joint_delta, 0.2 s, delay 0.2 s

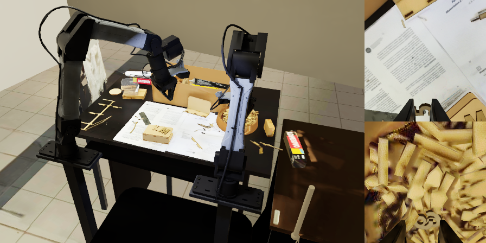R joints 4 112 76 -55 0 -71, 351 -253 41, 0 0 -100, 96 -27 0, 27. L joints -39 104 82 -52 0 1, 316 24 119, 22 -18 -96, -64 -77 0, 15. Camera -636 -347 712, 78 26 -57, 32 -95 0

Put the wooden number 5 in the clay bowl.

R488454501478488557501 L500500500500500500496
